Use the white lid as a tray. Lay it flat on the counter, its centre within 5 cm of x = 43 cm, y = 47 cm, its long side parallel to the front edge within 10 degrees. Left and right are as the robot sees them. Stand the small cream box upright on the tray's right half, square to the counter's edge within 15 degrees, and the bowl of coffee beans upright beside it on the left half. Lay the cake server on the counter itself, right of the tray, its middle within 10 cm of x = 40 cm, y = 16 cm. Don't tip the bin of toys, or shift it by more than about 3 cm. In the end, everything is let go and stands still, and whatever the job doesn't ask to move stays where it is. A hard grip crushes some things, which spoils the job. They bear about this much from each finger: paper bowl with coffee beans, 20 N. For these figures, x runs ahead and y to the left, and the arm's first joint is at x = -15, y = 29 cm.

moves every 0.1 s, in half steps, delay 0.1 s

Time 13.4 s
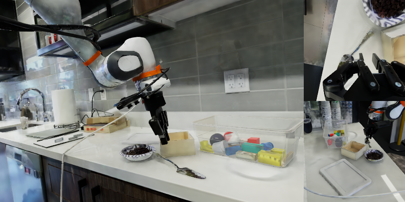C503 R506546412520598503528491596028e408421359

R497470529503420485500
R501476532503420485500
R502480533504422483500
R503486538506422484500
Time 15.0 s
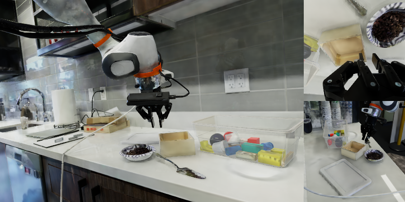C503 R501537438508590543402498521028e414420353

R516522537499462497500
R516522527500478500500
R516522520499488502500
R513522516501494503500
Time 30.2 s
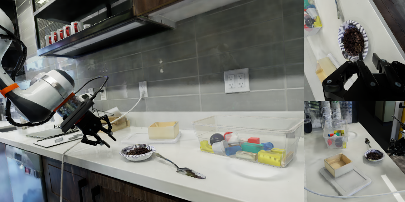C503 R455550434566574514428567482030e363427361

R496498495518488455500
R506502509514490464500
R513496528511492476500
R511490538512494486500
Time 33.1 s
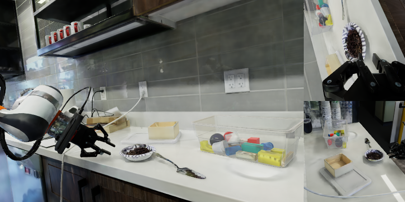C503 R457555432579558523445582484030e333459369

R514506504
R516506506
R516506506
R517506507
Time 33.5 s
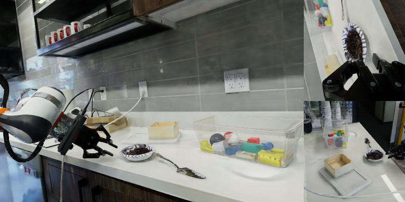C503 R459556432579557523445582484030e333462372

R518506505
R514504504
R514504504
R516506506
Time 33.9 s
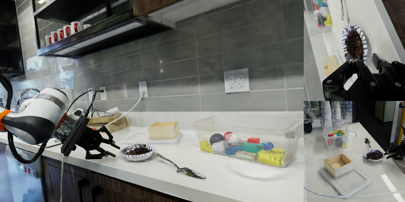C503 R461557433579557523445582484030e334465374

R518508505
R520508506
R516504506
R516504506
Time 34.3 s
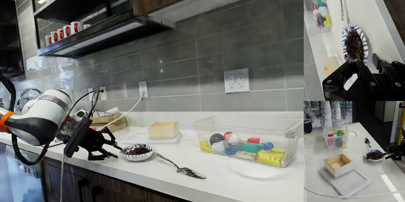C503 R463559433579557523445582484030e334468376

R514506504
R516508506
R518508505
R514504504
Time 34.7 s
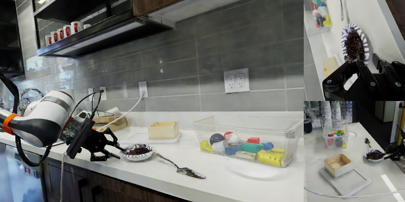C503 R465560433579557523445582484030e335471379

R516504506
R516506506
R516508506
R517508504
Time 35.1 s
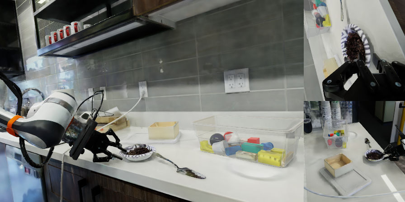C503 R467561434579557523445582484030e336473380

R517508507
R517510507
R516514506
R512514503
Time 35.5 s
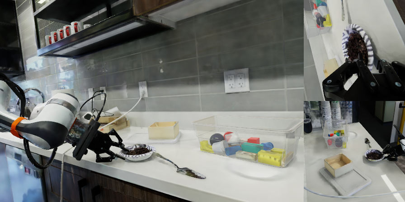C503 R469561434579557523446583484030e337475382

R506514502
R501514498
R498514499
R497514498
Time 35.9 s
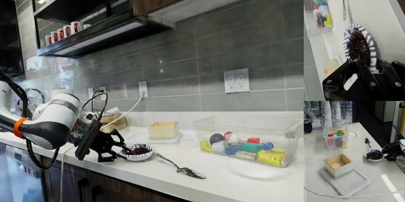C503 R471561435580556523446583485030e337477383

R497514498
R497514498
R497514498
R499516497499500502482
R501520498499500502482
R504520501499500502486
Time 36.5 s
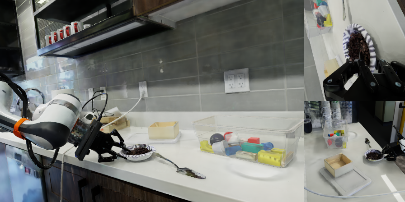C503 R470562435579556523446583485022e338477383

R509516501498500499495
R509512504
R508512503
R509502501498500503500
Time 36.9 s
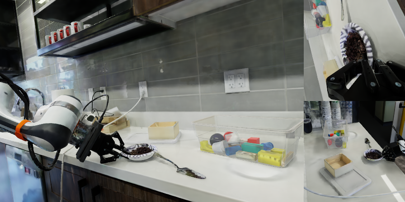C503 R471563435580556523446583485012e338478384

R509494501497500508500
R509486501496500509500
R506476502495498511500
R502454501494498508500
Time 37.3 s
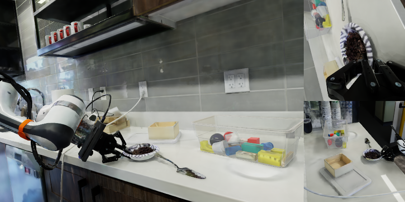C503 R473563435579557523445582486012e340477386

R497434501496496507500
R494420498494496506500
R493414493493498503500e526362455
R491436484493500503500
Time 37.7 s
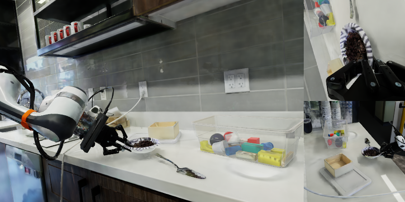C503 R475554438578558524444581486012e343468385

R484462480492500504500
R482484476492500504500
R487490477493500503500
R490490479493500500500
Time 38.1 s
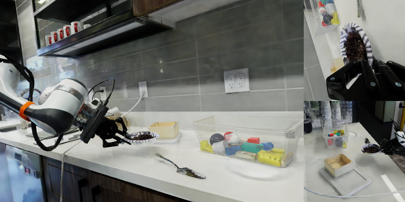C503 R474550438577560524442580485012e346460383

R491488482494500498500
R493488486
R494490491
R496494495
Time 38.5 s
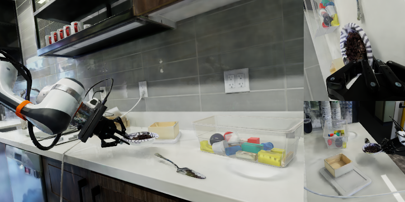C503 R473550436577560523443580483012e345457381

hold
hold
R505498503
R505500503
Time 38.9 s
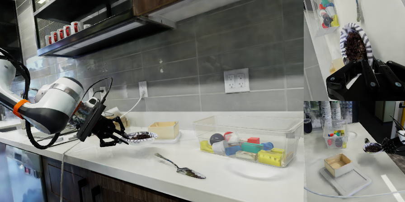C503 R473549435577560522442580483012e345455380

R503500502
R503500502
R503500502
R503500502
R503500502
R503500502
R503500502
R503500502
R503500502
R502500504
R502500504
R501500506
R499500504
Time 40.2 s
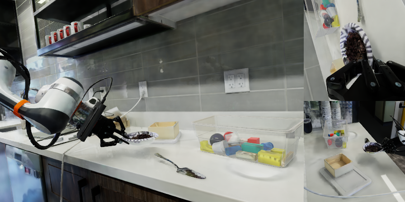C503 R473549435577560522443580483012e345456380

R499502504
hold
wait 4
R486502524
R476500547500496500500
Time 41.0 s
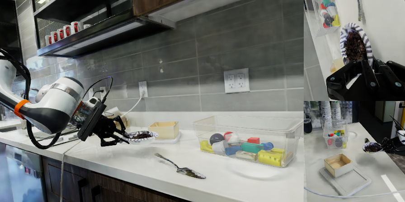C503 R473549436577560523443580483012e345456380

R459498583500494500500
R446494606499494502500
R436492621501494503500
R432488628499492504500
